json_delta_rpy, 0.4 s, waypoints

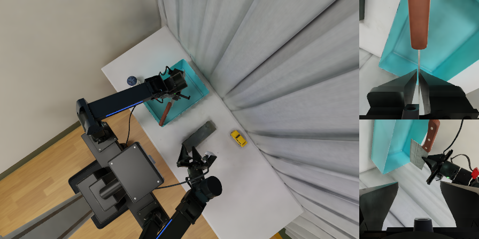R 340 -43 306, 31 85 -43, -44 53 73, 63. L 432 203 214, 26 4 -97, -54 83 -11, 2. Camera 341 27 1003, 5 7 -100, 83 -56 0

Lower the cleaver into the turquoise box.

{"right": {"position": {"x": -32.2, "y": -72.5, "z": 20.1}, "rotation": {"roll": -8.4, "pitch": -22.6, "yaw": -16.5}, "grip": 0.84}, "left": {"position": {"x": -27.3, "y": 27.8, "z": -35.8}, "rotation": {"roll": 9.9, "pitch": 10.4, "yaw": -7.9}, "grip": 0.00}}
